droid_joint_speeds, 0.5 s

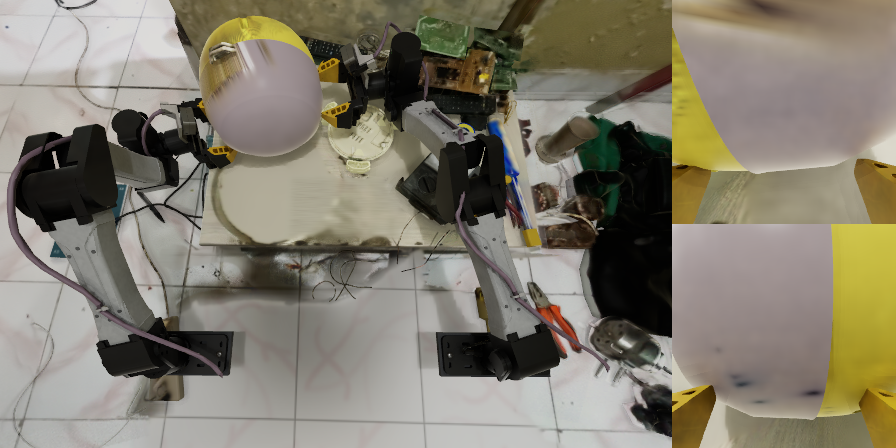R joints 17 171 140 29 -85 -2, 534 27 96, -21 98 0, 98 21 -1, 94. L joints 12 149 75 75 85 4, 483 247 46, 30 -95 0, -95 -30 -7, 94. Camera 91 -4 644, 27 0 -96, 0 -100 0

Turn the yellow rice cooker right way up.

[-0.01, -0.03, -0.03, -0.07, 0.01, -0.04, 0.00, 0.02, 0.02, 0.02, -0.01, 0.02, -0.04, 0.00]
